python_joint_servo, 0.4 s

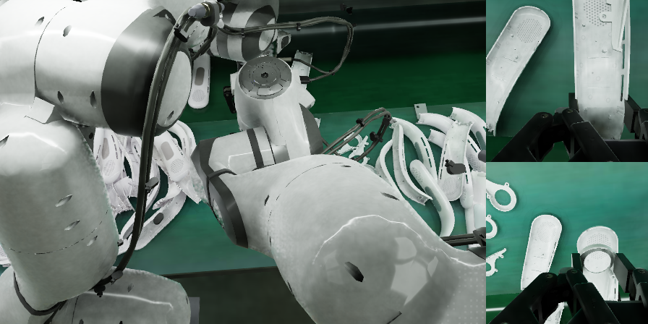R joints -14 -29 58 -161 32 149 16, 335 -8 162, 21 -2 -98, 4 100 -1, 40. L joints -7 20 -15 -121 -2 125 -30, 460 15 100, -28 0 -96, -13 99 4, 48. Camera -96 11 939, 47 3 -88, 2 -100 -2
right.servo_j([-0.253, -0.510, 1.018, -2.814, 0.558, 2.607, 0.285])
right.gripper.move(0.040)
left.servo_j([-0.130, 0.348, -0.264, -2.115, -0.027, 2.183, -0.523])
left.gripper.move(0.048)

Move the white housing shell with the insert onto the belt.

right.servo_j([-0.274, -0.469, 1.041, -2.803, 0.559, 2.665, 0.278])
right.gripper.move(0.000)
left.servo_j([-0.109, 0.343, -0.281, -2.108, -0.072, 2.144, -0.475])
left.gripper.move(0.008)
